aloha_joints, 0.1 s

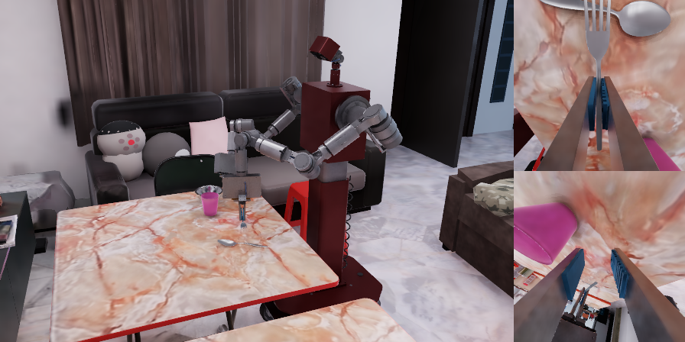R joints 144 -95 42 77 44 -86 -49, 441 -61 74, 21 46 -86, -93 -17 -32, 32. L joints -140 -103 148 -61 -31 103 -131, 460 160 66, 2 10 -99, 97 -26 0, 5. Camera 958 1674 834, -32 -88 -34, -94 35 0
[-2.452, -1.789, 2.576, -1.060, -0.549, 1.806, -2.285, 0.07, 2.512, -1.657, 0.739, 1.341, 0.774, -1.493, -0.847, 0.43]

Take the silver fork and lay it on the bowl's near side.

[-2.452, -1.789, 2.576, -1.060, -0.549, 1.806, -2.285, 0.00, 2.585, -1.748, 0.658, 1.184, 0.862, -1.384, -0.656, 0.43]
